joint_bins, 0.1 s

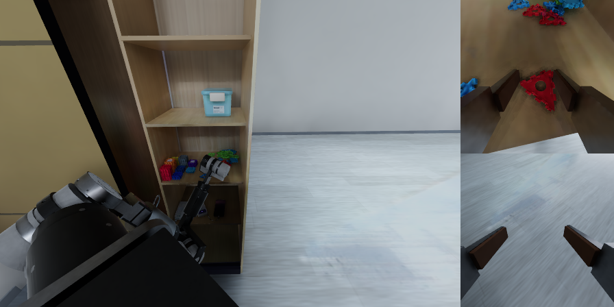R joints 111 -76 -85 -78 17 52 -8, 703 -486 -211, 75 -1 -66, -2 -100 0, 74. L joints -111 -94 94 -117 26 99 -22, 667 595 18, 60 35 -72, 50 -86 0, 43. Torso joints 494. Base. Head 40 29. Camera 113 35 584, 67 57 -48, 64 -77 -1

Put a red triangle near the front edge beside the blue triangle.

128 128 128 128 128 128 128 255 128 128 128 128 128 128 128 98 128 128 128 128 128 128
